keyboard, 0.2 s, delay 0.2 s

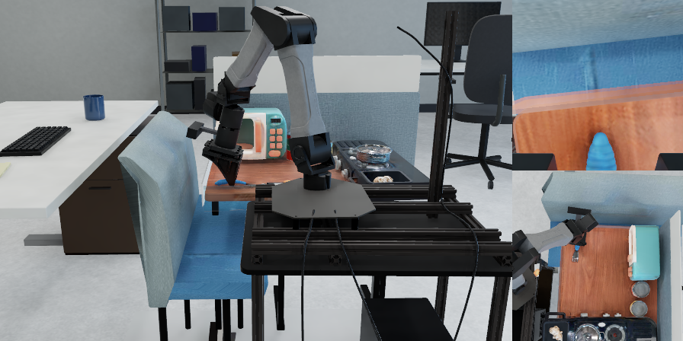R -64 433 1344, -25 97 2, 9 1 100, 19. Camera 446, 0 29 96, 100 0 0

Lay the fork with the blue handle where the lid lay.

> d12 r16 w8 e1 x14
